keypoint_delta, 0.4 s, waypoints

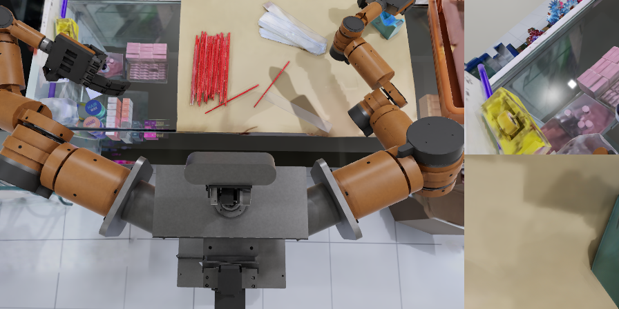R 574 1226 848, -3 100 -10, -99 -4 -13, 44, tips -92 -70 152, -114 -136 148, -87 -151 145, -37 -91 43, -19 -109 35. L -510 1180 591, -1 82 57, 100 0 0, 151, tips -94 46 167, -183 207 115, -159 231 111, -37 90 43, -19 109 35. Camera 1270, 0 98 22, 100 0 0

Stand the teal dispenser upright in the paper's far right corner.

R500500500536501505464499495t499501501i487483504m487481505l500500500 Li500500500m500500500l500500500
